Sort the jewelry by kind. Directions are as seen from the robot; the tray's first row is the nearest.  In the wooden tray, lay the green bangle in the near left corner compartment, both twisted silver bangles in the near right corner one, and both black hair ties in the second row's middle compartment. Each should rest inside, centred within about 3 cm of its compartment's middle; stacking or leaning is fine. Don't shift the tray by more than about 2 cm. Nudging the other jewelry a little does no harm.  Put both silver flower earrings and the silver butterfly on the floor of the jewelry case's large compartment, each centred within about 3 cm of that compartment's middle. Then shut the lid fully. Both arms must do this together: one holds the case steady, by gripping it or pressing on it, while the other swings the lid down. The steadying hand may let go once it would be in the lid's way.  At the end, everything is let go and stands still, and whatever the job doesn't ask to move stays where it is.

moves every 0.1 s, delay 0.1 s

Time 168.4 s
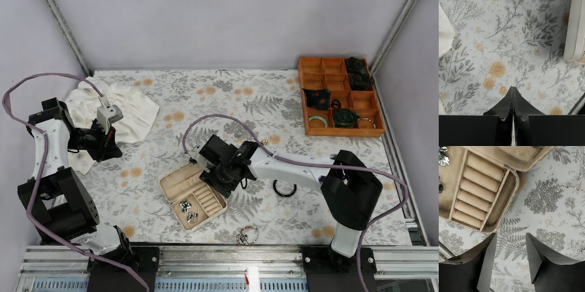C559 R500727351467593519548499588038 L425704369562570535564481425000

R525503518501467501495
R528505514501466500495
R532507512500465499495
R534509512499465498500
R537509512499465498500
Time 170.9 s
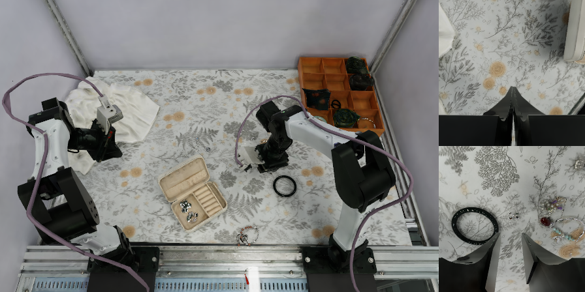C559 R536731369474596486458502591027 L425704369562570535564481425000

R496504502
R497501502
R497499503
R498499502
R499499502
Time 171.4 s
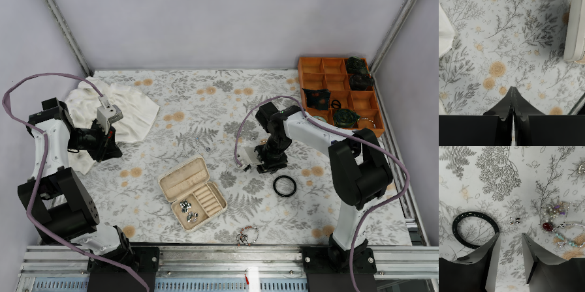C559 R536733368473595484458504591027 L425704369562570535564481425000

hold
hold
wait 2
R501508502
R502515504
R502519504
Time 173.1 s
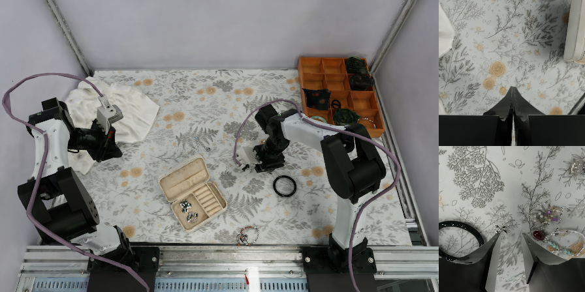C559 R535740373471595487460500591027 L425704369562570535564481425000

R505514490497498498500
R505512491497498498500
R505511490497498498500
R505511490497498498500
R506510489497498498500
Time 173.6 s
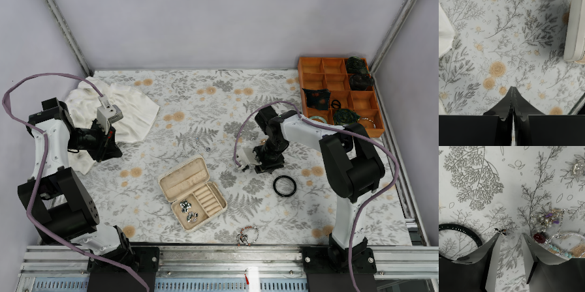C559 R535742373471595487460500591027 L425704369562570535564481425000

R505509490497499498500
R504507492
R504507492
R504506493
R504506493
R504507492
R504507492
R504506492
R504506492
R504507493
R504507492
R504509492
R504512492
R504512492
R504511492
R504511492
R504511493
R504511492
R504511493
R504511493
R504511492
R504511492
R504511492
R504511492
R504511493
R504511493
R502501495
R501491497
R502492495
R503493494
R502494495
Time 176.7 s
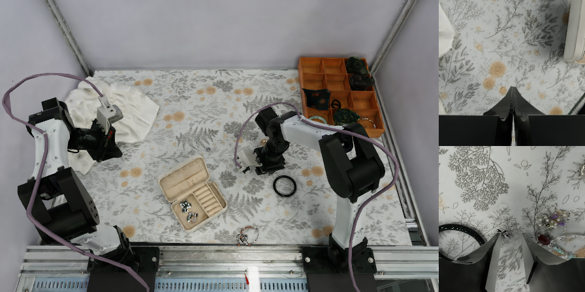C559 R535742371472595486459502591027 L425704369562570535564481425000

R502494497
R501494497
R501494497
R501494497
R502494497
R501494498
R501494499
R500494501
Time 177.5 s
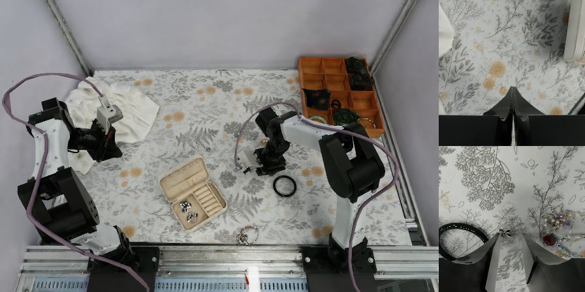C559 R536742370473595484459504591027 L425704369562570535564481425000

R499494502
R499494504
R498495504
R499496504
R499498503
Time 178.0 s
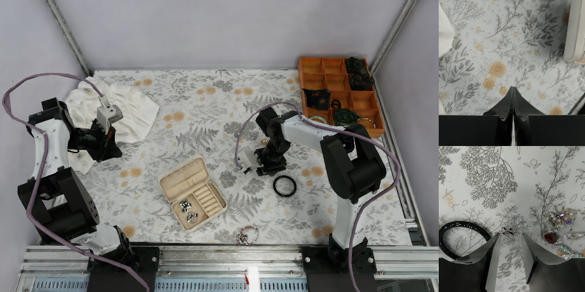C559 R536741370473595484459504591027 L425704369562570535564481425000

R499499503
R499499503
R499499503
R499499503
R499499502
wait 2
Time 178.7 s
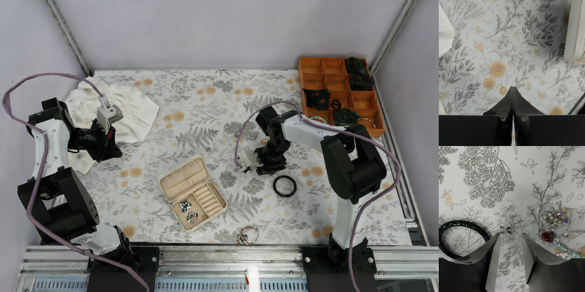C559 R536741370473595484459503591027 L425704369562570535564481425000

hold
R502500497
R503500494
R503500493
R504504493
R504510492
R505515492
R504517492
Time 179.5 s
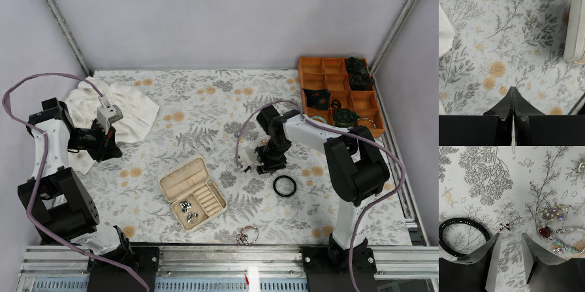C559 R536739371472595486459501591027 L425704369562570535564481425000

R504518493
R504520493
R504519493
R504518493497500498500
R504517492497500498500
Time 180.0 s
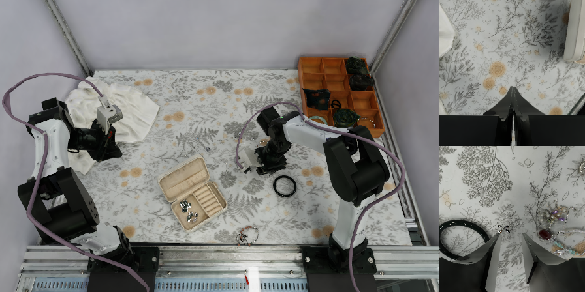C559 R536740371471595487459500591027 L425704369562570535564481425000

R505517491496500498500
R505517491496500498500
R505517491496500498500
R505515491496500498500
R503512494497500498500
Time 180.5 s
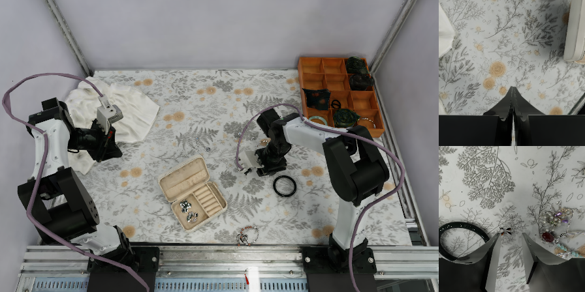C559 R536742370472595486459501591027 L425704369562570535564481425000

R501506498
R500504499
R501504499
R501504499
R501504499
R500503499
R500503499
R501503499
R501503499
R501503499
R501503499
R500503499499500500494
R501503499499500500494
R501503499499500500488
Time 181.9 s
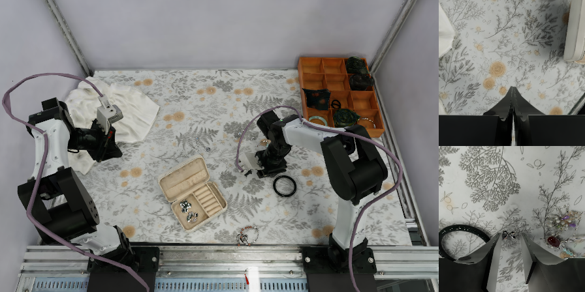C559 R536743369472595486459502591023 L425704369562570535564481425000

R501503497498500499488
R502503496498500499489
R502503495498500499491
R502503495498500499494
R503503495497500499494
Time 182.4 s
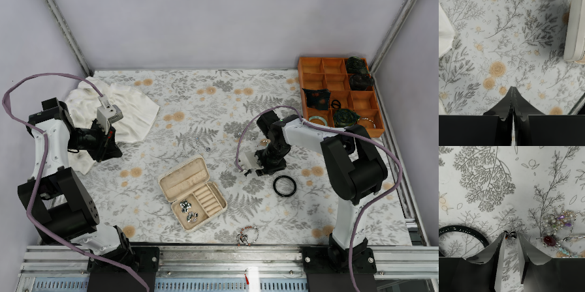C559 R536743370471595487459500591016 L425704369562570535564481425000

R503492494497500499504
R503481494497500499500
R500469494
R499457494
R488450495
R480447492
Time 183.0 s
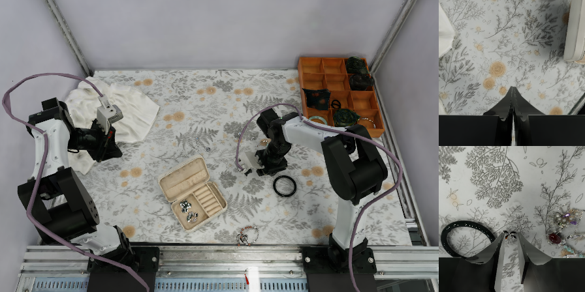C559 R537740369473595483459505591016 L425704369562570535564481425000

R482455490
R489463492
R497471497502503501500
R499474500503503502500
R498474502503503502500
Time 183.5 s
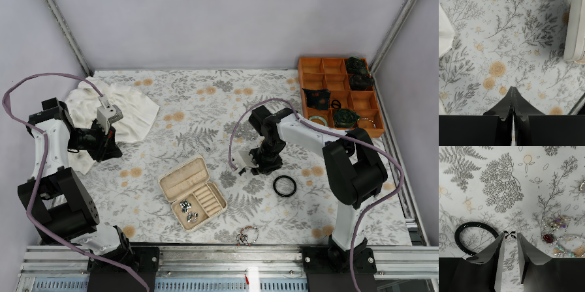C559 R532734366475595481456506590016 L425704369562570535564481425000

R498476504504502502500
R498483503503502502500
R500494501
R501502499
R501504499
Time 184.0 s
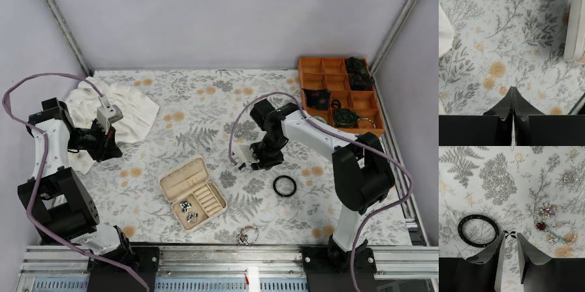C559 R531727367472595486459501591016 L425704369562570535564481425000

R500504499
R500504500
R500504500
R500504500
R500504500
R500504500
R500504500
R500504499
R492502496500504500500
R485500492501509501500
R475499486502517501500
R467496483504522502500
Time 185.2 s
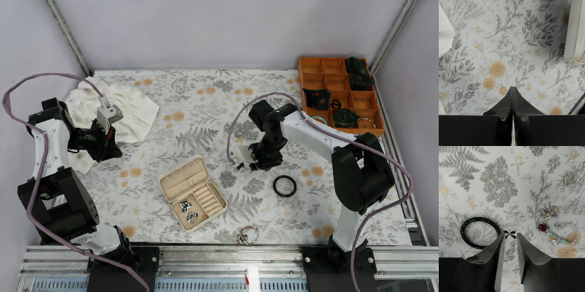C559 R530728365472595486462503593016 L425704369562570535564481425000

R462492483506527504500
R460486487508530505500
R459484490509532506500
R459485490509533506500
R459488489509534506500
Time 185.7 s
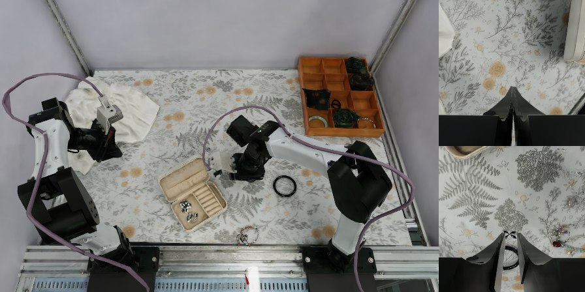C559 R517728357471596497487500599016 L425704369562570535564481425000

R460489489509534507500
R460488491510534507500
R460489492510535508500
R461490493510535508500
R459491495510535508500
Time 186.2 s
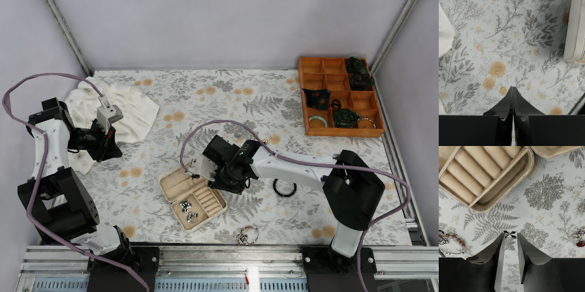C559 R504728348472595513520492598016 L425704369562570535564481425000

R456492497510535508500
R453493498510534508500
R451494496510534509500
R451496493510534508500
R466495497509526507500
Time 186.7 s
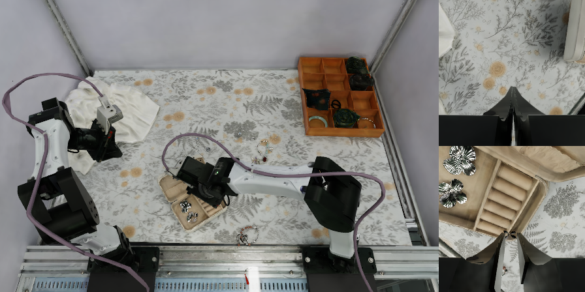C559 R489729342476592530552486584016 L425704369562570535564481425000

R472496497508526505500
R476497497508526504500
R476498500508523504500
R480502499508519504500
R491506500506513502500
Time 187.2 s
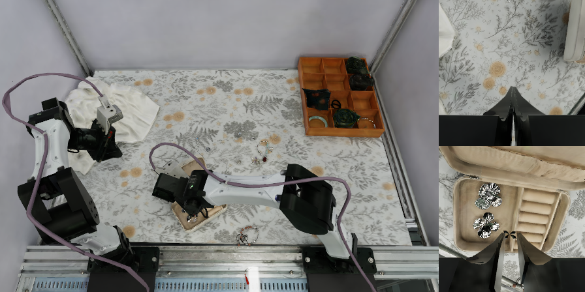C559 R478731338482590540572484567016 L425704369562570535564481425000

R495506505506509502500
R494507508505506503500
R494506508505504503500
R493508507505503503500
R495510507505503502500
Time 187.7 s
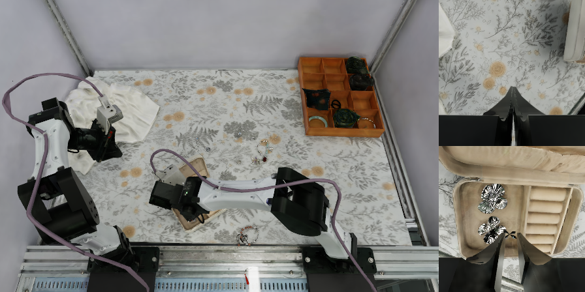C559 R477735337485589542577483562016 L425704369562570535564481425000

R497509507505502502500
R498509506505502501500
R498508506505502502500
R497508507505502502500
R497508506505502502500
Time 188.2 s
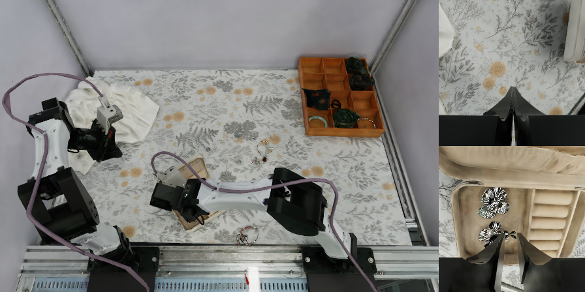C559 R477738337485589543577483561016 L425704369562570535564481425000

R497505506505502501500
R497502506505502501500
R497501506505502501514
R497501506505502501508
R497501506505502501506
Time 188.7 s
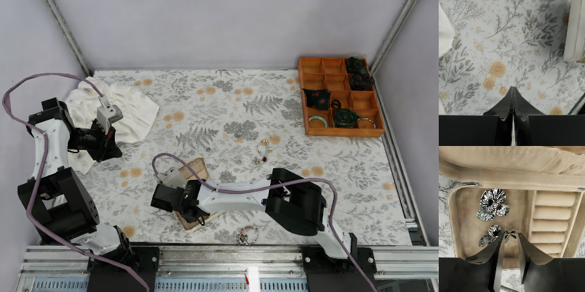C559 R477739337486589544578482560025 L425704369562570535564481425000

R496502503503501502500
R496502503
R498502501
R500502500
hold
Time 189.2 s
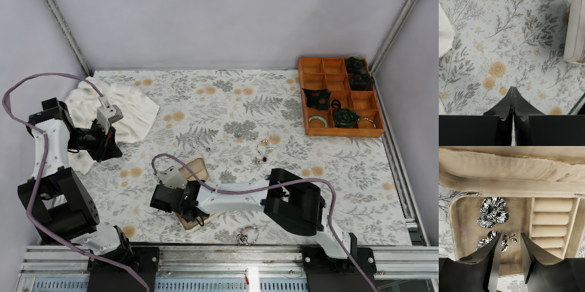C559 R476740339485587547579482559024 L425704369562570535564481425000

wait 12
R501493499
R502486499
R495484502498499505500
R489481505497498511500
R481483509495498517519
R474484510495497521519
R471485510495496520515
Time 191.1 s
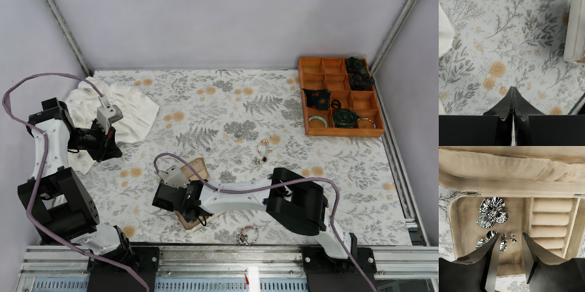C559 R475740339480587545580487559034 L425704369562570535564481425000

R476488511498497514500
R477487511500497510500
R479487509501497508500
R485492506500497505500
R487495505500497504500
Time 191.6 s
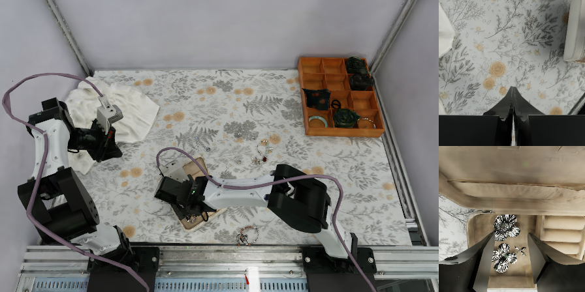C559 R470740341470585543580498559042 L425704369562570535564481425000

R488497505500497504500
R489499505500497504500
R490499505500497503500
R492500504500497502500
R493502504500497502500
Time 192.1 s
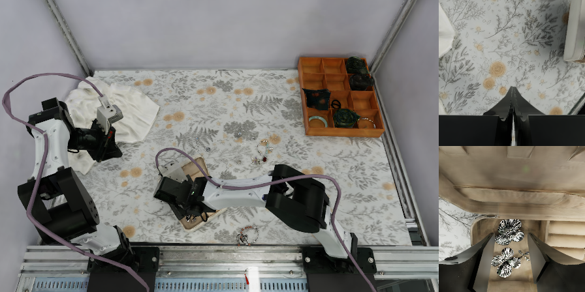C559 R469741341469585543580500560042 L425704369562570535564481425000

R493502504500498502500
R494502504
R494502504
R494502504
R494502504
R494502504
R494502504
R495502503
R496502503
R496502503
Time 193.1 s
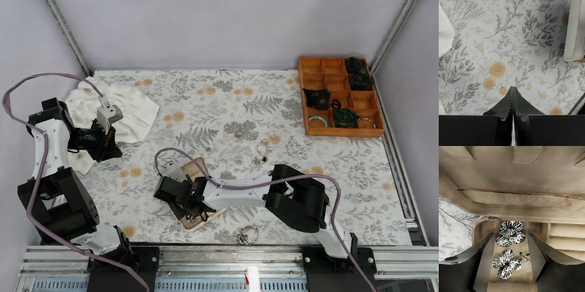C559 R468741341467584543579500561042 L425704369562570535564481425000

R496502503
R496502503
R496502503
R496502503
R496502503
R496502503
R496502503
R496502503
R495499504
R494497506
R494497508
R493497509
R494499509
R494500508
R495501508
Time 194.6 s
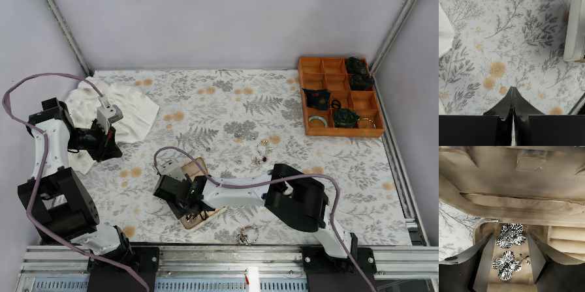C559 R468741342467585542579500562043 L425704369562570535564481425000

R495503507
R495503507
R495503507
R495503507500500501494
R495503507500500501494
R495503507500500501488
R494503506500501502488
R494503505500501502488
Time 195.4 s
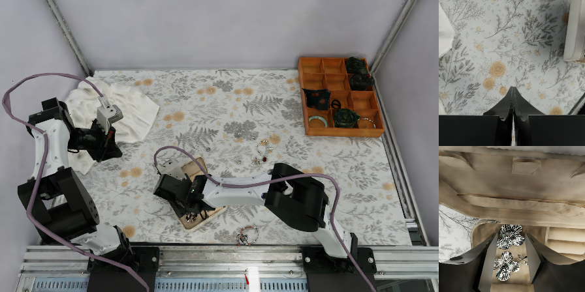C559 R468741343467585542578500562034 L425704369562570535564481425000

R494503504500501501488
R494503504500500501494
R494503503500500501494
R494503503500500501494
R494503503500500501504
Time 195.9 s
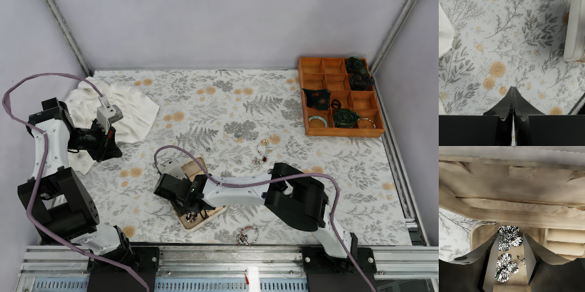C559 R468741343467585542579500562030 L425704369562570535564481425000

R494503503
R494503503
R494503503
R494503503
R494503503
R494503503
R494503504
R494503503
R494503503
R494503503
R494503503
R495499501
R497495499
R497494497
R498494495
R499495494
R499496492
R500496493
R500496494
R500496494
R500496494
R500497494
R500496494
R500496494
R500496494
R500496494
R500496494
R500496494
R500496494
R500496494
R500491494
R500485494
R502485491
R503485488
R503485487
R503488487
R503491488
R503493488
R503496488
R503498488
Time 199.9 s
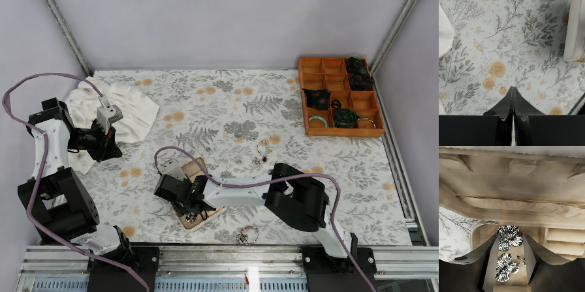C559 R468741343467584543579500562030 L425704369562570535564481425000

R503498488
R503498488
R503498488
R503498488
R503498488
R503498488
R503498488
R503498488
R503498488
R503498488
R503498488
R503498488
R503498488
R503490488
R503481489
R503481489
R503482489
R503482489
R503482489
R503482489
R503482489
